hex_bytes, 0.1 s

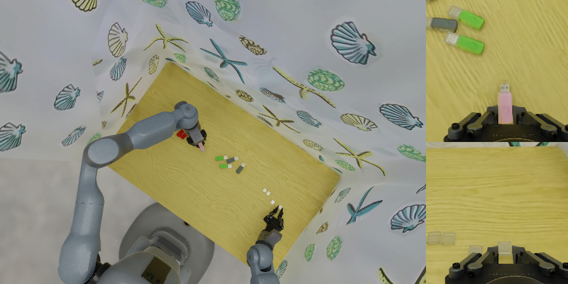R 309 1435 -161, 43 71 56, 79 0 -61, 18. L -61 1438 133, 16 94 -31, -89 0 -46, 19. Camera 1451, 0 99 11, 100 0 0

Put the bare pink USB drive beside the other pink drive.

8028047FC800800800FFF7F58057FA800800800FFF
